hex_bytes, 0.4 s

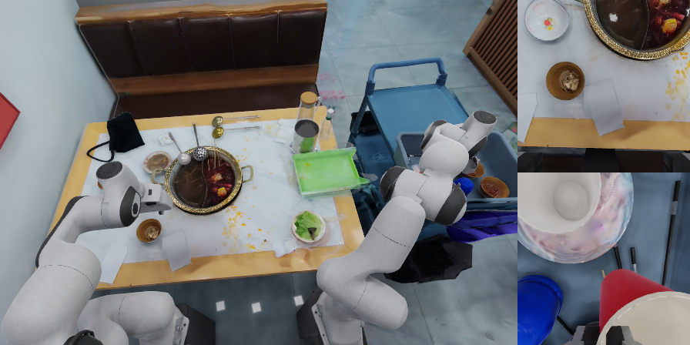R 826 999 708, 21 97 8, -5 -7 100, 3. L -414 902 418, 2 100 0, 99 -2 11, 78. Camera 1258, -2 84 54, 100 2 0

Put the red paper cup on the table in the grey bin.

84D7D796280380A80EFFF800800800800800800000
